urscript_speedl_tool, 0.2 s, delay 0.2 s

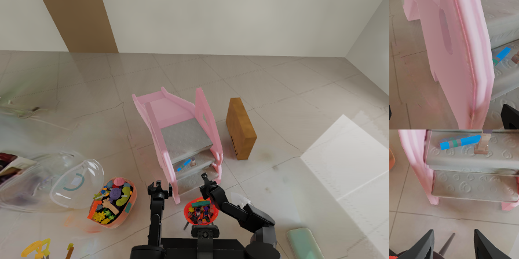R 67 1025 461, -36 72 59, 85 0 52, 37. L -194 1083 502, -2 36 93, 100 3 1, 99. Camera 1550, 1 75 67, 100 -1 0

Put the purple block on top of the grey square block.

speedl(in_tool([-0.128, -0.059, -0.080, -0.01, 0.00, -0.04]), a=5) # right
rq_move(161) # right
speedl(in_tool([0.000, 0.000, 0.000, 0.00, 0.00, 0.00]), a=5) # left
rq_move(2) # left
